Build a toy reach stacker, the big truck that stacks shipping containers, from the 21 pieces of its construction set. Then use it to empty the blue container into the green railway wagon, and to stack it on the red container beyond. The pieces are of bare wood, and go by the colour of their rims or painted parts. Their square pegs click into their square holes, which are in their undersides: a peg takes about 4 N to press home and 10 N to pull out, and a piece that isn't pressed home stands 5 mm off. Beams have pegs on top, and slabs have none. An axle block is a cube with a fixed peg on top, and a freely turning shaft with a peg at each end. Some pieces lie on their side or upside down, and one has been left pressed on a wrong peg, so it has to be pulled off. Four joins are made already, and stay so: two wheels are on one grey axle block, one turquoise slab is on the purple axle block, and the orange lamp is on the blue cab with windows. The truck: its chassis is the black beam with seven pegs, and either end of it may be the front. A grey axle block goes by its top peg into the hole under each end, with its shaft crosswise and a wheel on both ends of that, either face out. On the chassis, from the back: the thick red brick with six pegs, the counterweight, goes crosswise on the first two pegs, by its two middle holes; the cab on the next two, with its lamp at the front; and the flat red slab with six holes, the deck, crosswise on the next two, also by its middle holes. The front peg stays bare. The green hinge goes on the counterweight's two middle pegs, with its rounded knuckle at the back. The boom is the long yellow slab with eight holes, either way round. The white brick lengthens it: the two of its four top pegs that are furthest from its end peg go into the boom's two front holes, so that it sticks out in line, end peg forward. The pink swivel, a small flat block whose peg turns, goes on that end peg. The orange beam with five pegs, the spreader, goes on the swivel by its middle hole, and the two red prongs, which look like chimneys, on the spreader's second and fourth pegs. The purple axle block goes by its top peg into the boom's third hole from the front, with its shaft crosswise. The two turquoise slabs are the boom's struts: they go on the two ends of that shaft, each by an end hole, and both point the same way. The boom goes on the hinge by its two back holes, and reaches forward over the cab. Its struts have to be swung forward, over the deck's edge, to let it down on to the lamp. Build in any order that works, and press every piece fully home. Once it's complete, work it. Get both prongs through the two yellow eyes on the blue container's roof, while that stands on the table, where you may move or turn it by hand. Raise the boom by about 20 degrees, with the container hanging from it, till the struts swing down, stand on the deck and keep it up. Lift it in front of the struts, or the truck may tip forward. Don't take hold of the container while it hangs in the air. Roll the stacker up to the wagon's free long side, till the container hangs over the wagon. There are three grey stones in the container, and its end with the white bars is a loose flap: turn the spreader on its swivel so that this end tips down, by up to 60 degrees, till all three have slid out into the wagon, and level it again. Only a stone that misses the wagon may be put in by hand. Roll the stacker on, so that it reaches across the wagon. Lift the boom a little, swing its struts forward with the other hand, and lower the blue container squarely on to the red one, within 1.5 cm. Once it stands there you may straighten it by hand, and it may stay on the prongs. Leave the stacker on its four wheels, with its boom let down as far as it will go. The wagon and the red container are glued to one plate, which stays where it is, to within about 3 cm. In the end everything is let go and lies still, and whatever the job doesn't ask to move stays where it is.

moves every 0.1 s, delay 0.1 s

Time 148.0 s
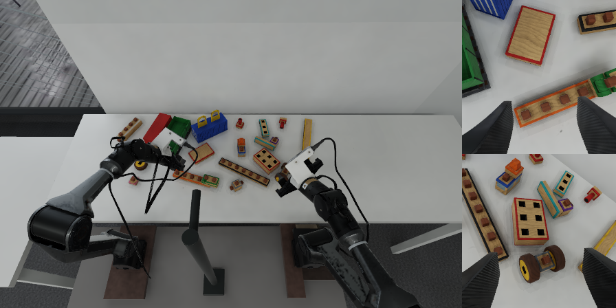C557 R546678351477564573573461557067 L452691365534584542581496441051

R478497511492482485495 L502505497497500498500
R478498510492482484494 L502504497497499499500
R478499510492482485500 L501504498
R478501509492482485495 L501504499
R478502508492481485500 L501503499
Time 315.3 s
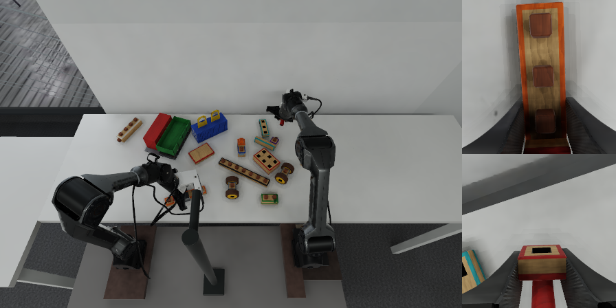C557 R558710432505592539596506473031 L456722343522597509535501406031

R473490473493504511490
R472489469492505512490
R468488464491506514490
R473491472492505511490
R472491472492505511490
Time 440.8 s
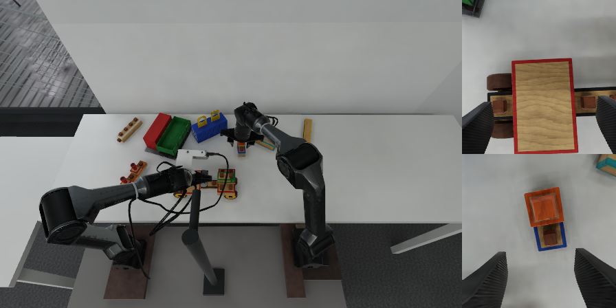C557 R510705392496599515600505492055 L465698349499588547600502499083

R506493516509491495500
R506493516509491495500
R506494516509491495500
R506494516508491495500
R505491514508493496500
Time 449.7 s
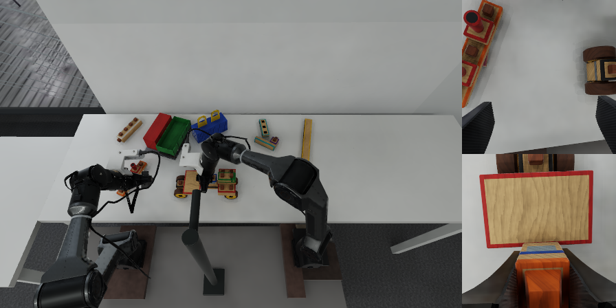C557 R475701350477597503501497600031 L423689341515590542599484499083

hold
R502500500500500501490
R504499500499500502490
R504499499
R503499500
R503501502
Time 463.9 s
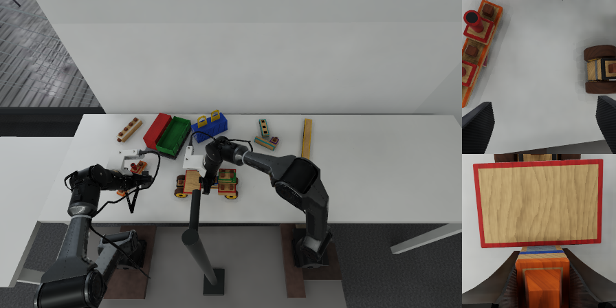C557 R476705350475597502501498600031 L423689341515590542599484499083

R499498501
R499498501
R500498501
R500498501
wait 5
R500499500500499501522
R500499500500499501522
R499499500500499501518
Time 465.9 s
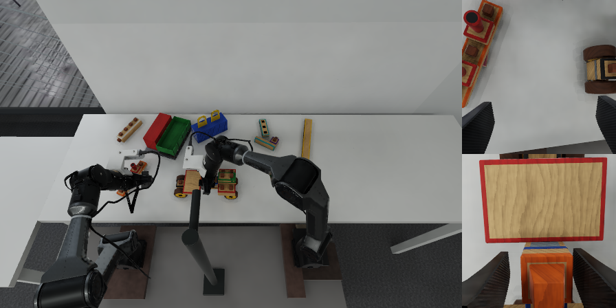C557 R477702349475597501500499600051 L423689341515590542599484499083

R513458510501505500500
R515460521502510500500
R516477533502517500500
R518492540502521500500
R515500534502517500500
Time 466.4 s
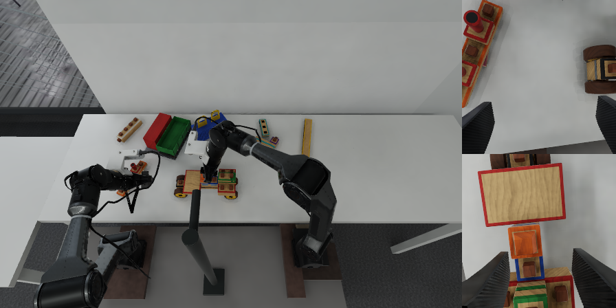C557 R481689357475597506513497599051 L423689341515590542599484499083

R515505535502517500500
R515508539503518501500
R513507536503516502500
R516507538504517502500
R518507540504519502500
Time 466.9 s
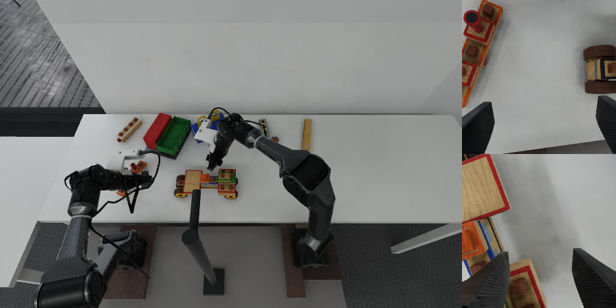C557 R487692369476596512534496594051 L423689341515590542599484499083

R517507536504517501500
R520508537504517501500
R522507539505518502500
R520506536505516502500
R523506537505517502500
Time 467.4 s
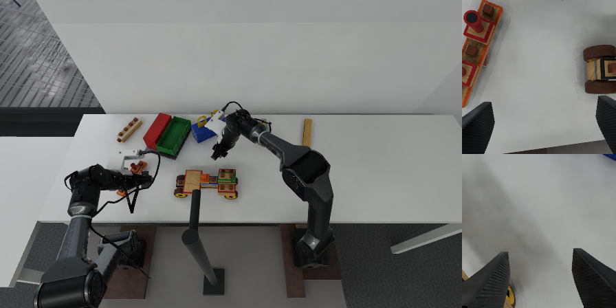C557 R494696382478595521556494583051 L423689341515590542599484499083

R526508538504518502500
R524506534504516502500
R526506535505517502500
R528505537506517502500
R527504534506516502500
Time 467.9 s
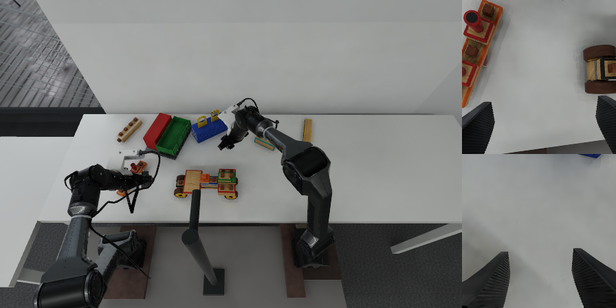C557 R503699393482594527573494568051 L423689341515590542599484499083

R530504534506517502500
R532504535506517502500
R530504533506516502500
R532504533506516502500
R534503534507517503500
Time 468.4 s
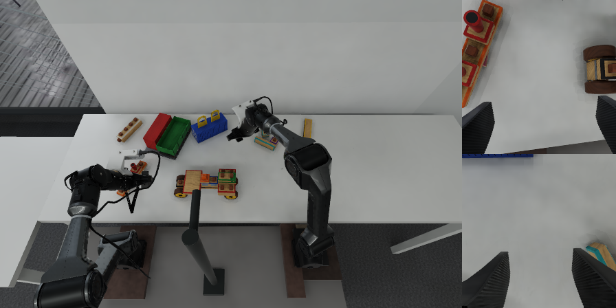C557 R515703404487593533587495550051 L423689341515590542599484499083

R533501532507516503500
R535500532508516503500
R536500531508515502500
R534500529508515502500
R525498522507510501500
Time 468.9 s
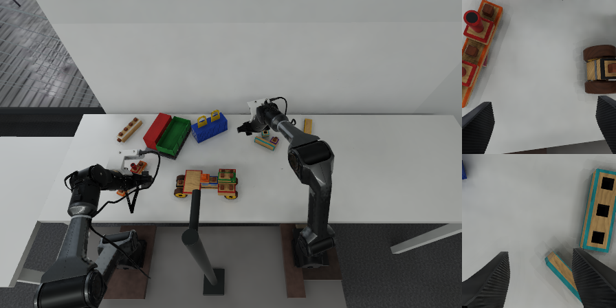C557 R528707414492591540596496529051 L423689341515590542599484499083

R521497519507508501500
R520496518506507501500
R520496517506507501500
R519496516506506500500
R517494516507505500500
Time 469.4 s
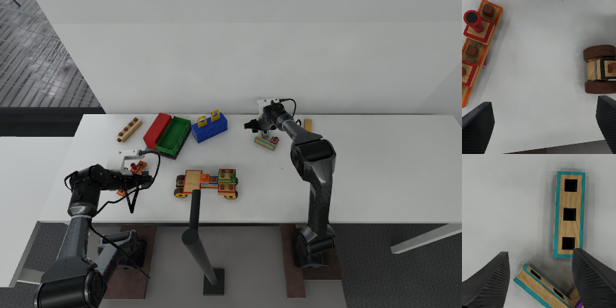C557 R534709417494591542598498518051 L423689341515590542599484499083

R514493515506504500500
R513493513506504500500
R513493513506504499500
R513493514506504500500
R512493513506503499500
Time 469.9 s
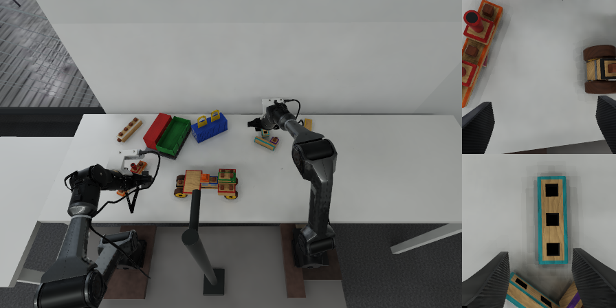C557 R538710419496590543599499513051 L423689341515590542599484499083

R509492512506502499500
R506490511506501499500
R505489510506500499500
R505489510506500499500
R505490510506500499500
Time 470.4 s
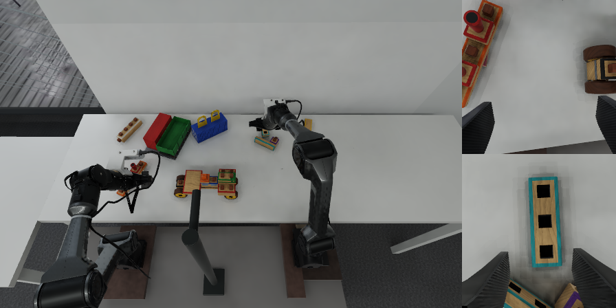C557 R539710420497590544599498511051 L423689341515590542599484499083

R504491508505500499500
R503493505503500500500
R501494503
R500495502
R499495502
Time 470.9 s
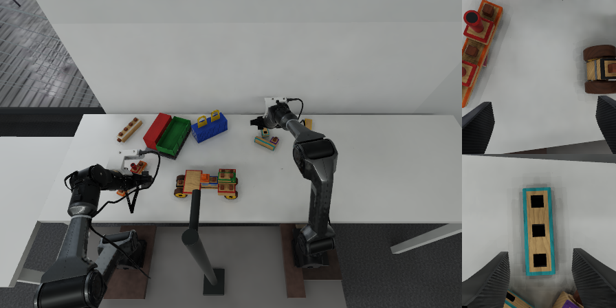C557 R541709422497588547599497511051 L423689341515590542599484499083

R499496501
R499497501
hold
hold
hold
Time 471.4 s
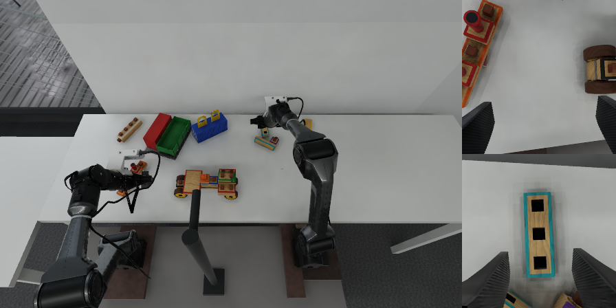C557 R540708422497588548599497511051 L423689341515590542599484499083

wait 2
R499513508
R498525517501500500500
R498524515
R499527513
R499527514
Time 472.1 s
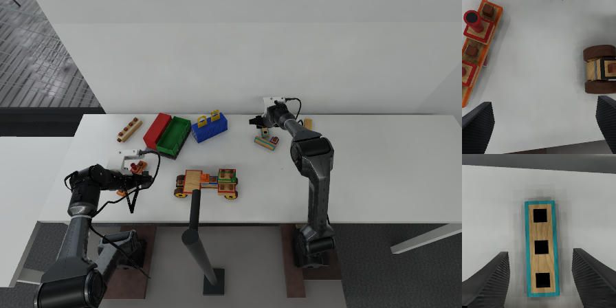C557 R540714427497588548599498511051 L423689341515590542599484499083

R500522513
R500517510
R501510505
R501505503
R501503502
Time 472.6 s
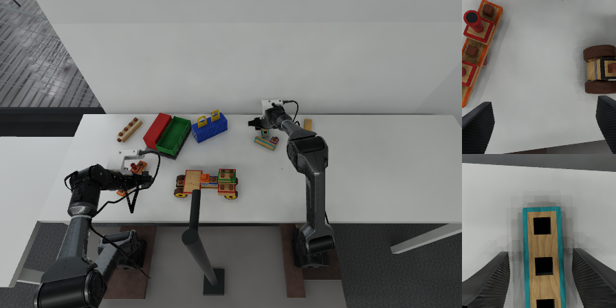C557 R539720430497588548599498511051 L423689341515590542599484499083

R501503501
R501503501
R501503501
R501502500500500500460
R501501500500500500460
R501500500500500500463
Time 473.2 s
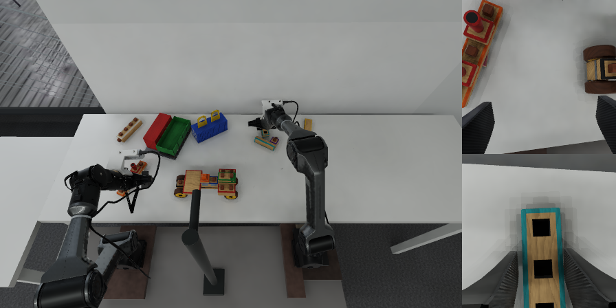C557 R539720430497587549599498511030 L423689341515590542599484499083

R500500500500500500471
R500500500500500500471
R500500500500500500471
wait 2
R498486497499502502490 L512496508503507503500
R495472494498504504490 L524493516506514506500
R489469488495508509490 L531490522508517509492
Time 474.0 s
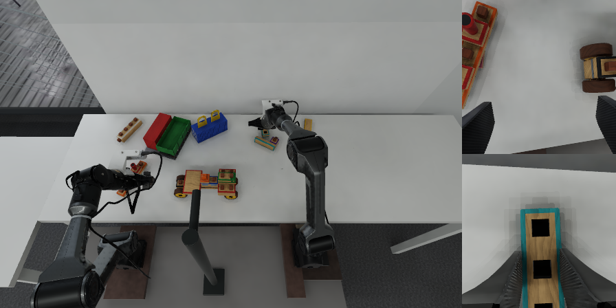C557 R540719430497588547600498510030 L427689342517589542599486490083

R482470483493512514490 L531488526510518510492
R476476480492514518490 L531487528511518510492
R474481477490515519490 L531486529512518510495
R472482477490514519490 L532485529513519509493
R471482476490514519490 L533484530514519509495
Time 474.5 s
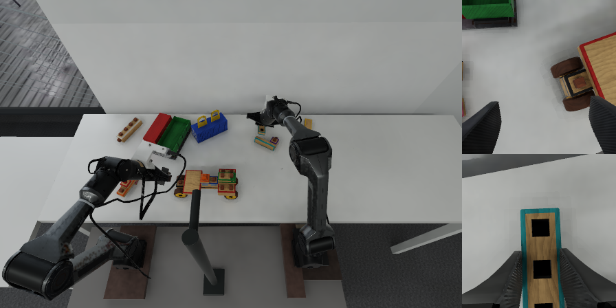C557 R534710424488591540598517489030 L441687350517588545593501462069

R471482476491514520490 L533483530514520509494
R471482476490515520490 L534482530514520510500
R471485474489515520490 L534481530515520510494
R471487473488514520490 L534480530516521509495
R471487472488514520490 L534478531516522509495
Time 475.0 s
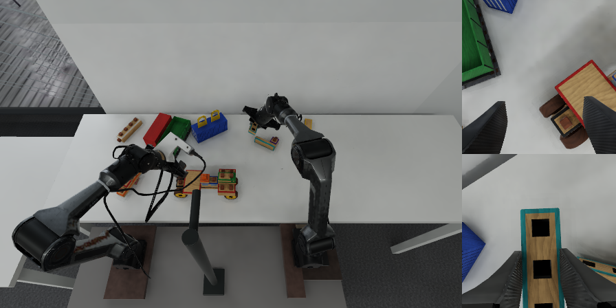C557 R525702417475590536586538465030 L455685360520585549577517439059

R471487472488514520490 L535477531516522509500
R470486472488514520490 L535476530516522509500
R470486472488514520490 L535476530516522508500
R469487472488514521490 L535474529517522508500
R469487473488514521490 L536473529517522507500
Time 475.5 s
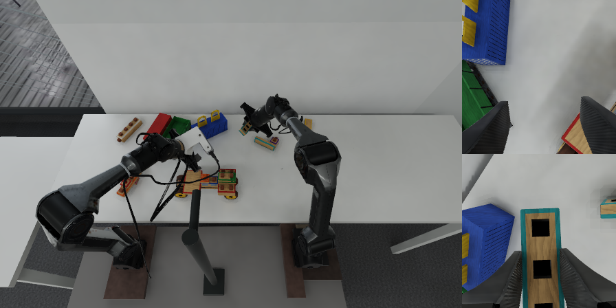C557 R516696409462586533565550443030 L470683371525582551552533421057

R469486474488514521490 L536471529517522507500
R470486476489513520490 L535470528517522507500
R477491481492509515490 L524472520514516504500
R479492483492508514490 L521472517513514502500
R480493484492508514490 L520471516513512501500
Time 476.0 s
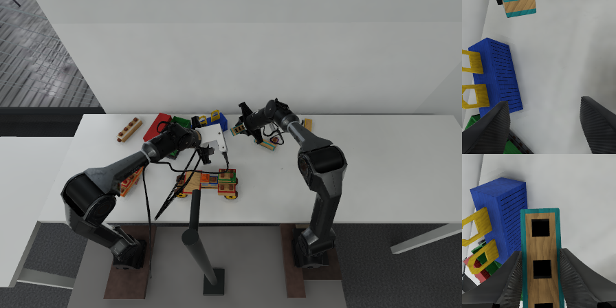C557 R508691403451581533544556429030 L481682380530580552526546415057

R479494484492508513490 L520469516513512501500
R480495485493506512490 L517469513512510500500
R481495486493505511490 L510470509510507498500
R483496486493505511490 L505471505509503497500
R484496487493505510490 L502472504508501496500
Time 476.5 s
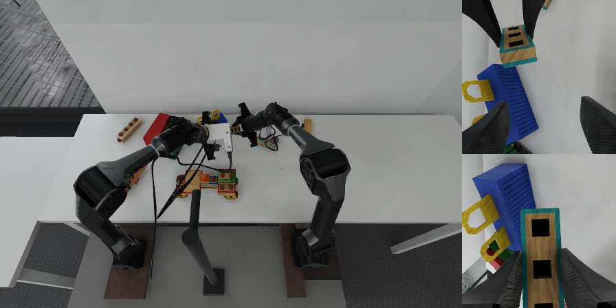C557 R504688399446576535530556423030 L487681383533579552513550415057

R484497487493504509490 L501471504508501496500
R484497488494504509490 L500471504508500496500
R484497487494504509490 L500471504508500496500
R486498489494503508490 L500474503507500496500
R488500491494501507490 L500479502506500497500
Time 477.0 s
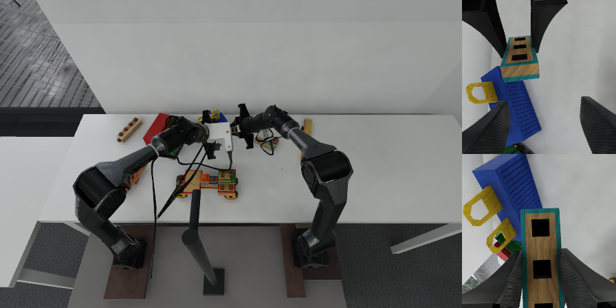C557 R502686397443573537520556420030 L488677384534577554514553416057

R490501492495500505490 L500487502504500498500
R491502492496500504490 L500494501
R491502492496499504490
R491502493496499504490
R492502494496499503490
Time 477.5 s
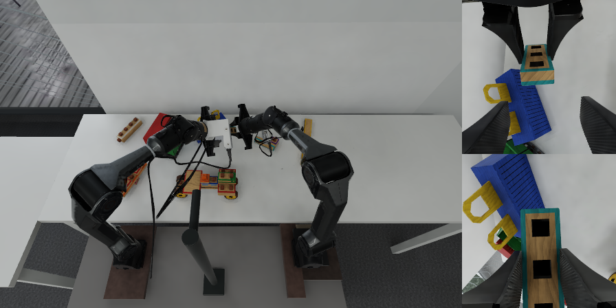C557 R500685397441572536517555418030 L488674384535574557515555418057

R495503495497499502490
R497503496
R498503497
R499503498
R500503499
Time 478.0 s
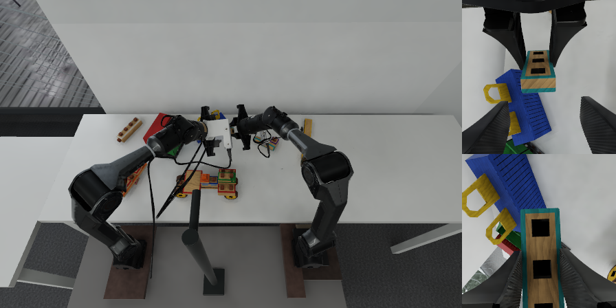C557 R499685395440572535517554418030 L488674385536574557515555418057

R500502500
hold
hold
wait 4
L504506506
L508510511
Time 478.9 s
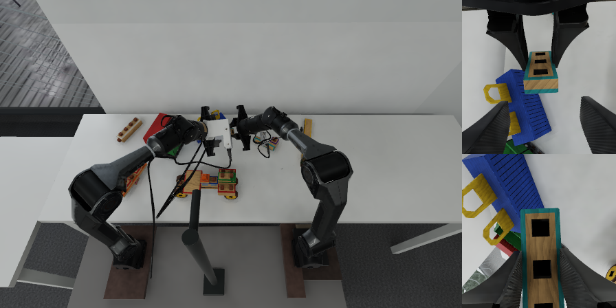C557 R499686395440572534517554417030 L488674385536574557515556418056

L509514514499500500500
L507516513
L505515510
L504513509
L503511509
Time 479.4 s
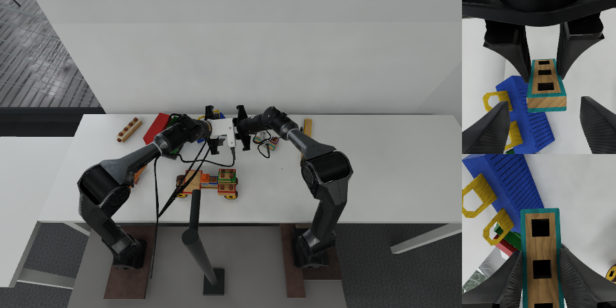C557 R499686395440572534517554417030 L491678389536574557514556418056

L503511508
L502510507
L502510507
L502509506
L501508505
